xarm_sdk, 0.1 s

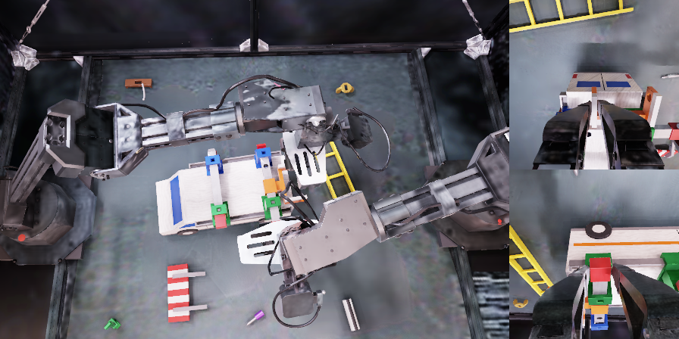R -66 -25 148, 26 3 -97, -14 99 0, 20. L 59 -58 154, -2 0 -100, -99 -13 2, 5. Camera -188 29 822, 34 -2 -94, -3 -100 1
right.set_servo_cartesian([-65.7, -25.1, 147.8, -179.7, 15.0, -172.2])
right.set_gripper_position(242)
left.set_servo_cartesian([58.6, -58.3, 153.9, 179.0, 0.1, -82.3])
left.set_gripper_position(68)

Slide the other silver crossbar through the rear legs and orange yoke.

right.set_servo_cartesian([-60.9, -24.7, 149.0, -180.0, 15.2, -173.1])
right.set_gripper_position(0)
left.set_servo_cartesian([56.6, -58.6, 154.7, 178.9, 0.0, -82.5])
left.set_gripper_position(0)
